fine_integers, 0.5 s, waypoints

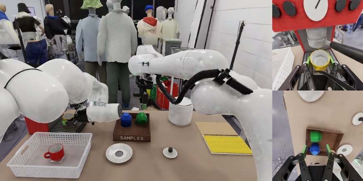R 657 -68 139, -1 0 -100, -99 -14 1, 71. L 595 360 69, 27 90 -34, 96 -29 -1, 67. Camera -240 -25 624, 92 0 -40, 1 -100 1
65721,-6766,13926,23624,-20600,-40,7116,59502,36003,6882,-17095,-12609,-11910,6666

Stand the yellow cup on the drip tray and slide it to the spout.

65770,-6732,13941,23646,-20614,-21,7105,59733,37914,6879,-17091,-12697,-12006,2637
